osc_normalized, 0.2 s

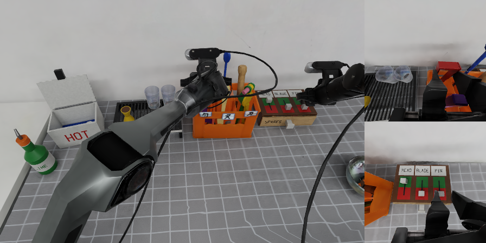R 522 -358 100, 57 0 -82, 0 -100 0, 34. L 559 -22 159, 80 -2 -59, -3 -100 0, 39. Camera 11 35 589, 66 2 -75, 0 -100 -3

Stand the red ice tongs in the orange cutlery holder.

[0.000, 0.000, 0.000, 0.000, 0.000, 0.000, 0.32, 0.001, 0.002, 0.002, 0.000, 0.000, 0.000, -0.16]
